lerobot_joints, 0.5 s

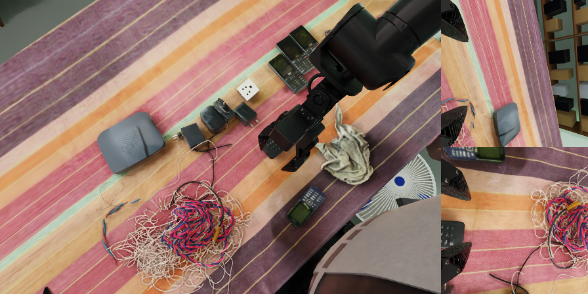R joints -93 -49 130 -127 -55 32 8, 262 -88 53, -4 43 -90, 100 4 -3, 65. L joints 13 16 46 -131 -18 54 -81, 371 454 219, 74 -29 -60, -38 -93 -1, 92. Camera 233 114 771, 19 -16 -97, -66 -75 0
{"right_j1.pos": -93.0, "right_j2.pos": -49.5, "right_j3.pos": 130.1, "right_j4.pos": -126.7, "right_j5.pos": -54.8, "right_j6.pos": 31.9, "right_j7.pos": 8.4, "right_grip.pos": 70, "left_j1.pos": 13.1, "left_j2.pos": 16.2, "left_j3.pos": 46.1, "left_j4.pos": -130.9, "left_j5.pos": -18.1, "left_j6.pos": 53.7, "left_j7.pos": -80.6, "left_grip.pos": 100}

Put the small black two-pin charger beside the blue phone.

{"right_j1.pos": -96.5, "right_j2.pos": -47.8, "right_j3.pos": 125.2, "right_j4.pos": -105.0, "right_j5.pos": -49.7, "right_j6.pos": 22.4, "right_j7.pos": 30.0, "right_grip.pos": 71, "left_j1.pos": 13.1, "left_j2.pos": 16.2, "left_j3.pos": 46.1, "left_j4.pos": -130.9, "left_j5.pos": -18.1, "left_j6.pos": 53.7, "left_j7.pos": -80.6, "left_grip.pos": 100}
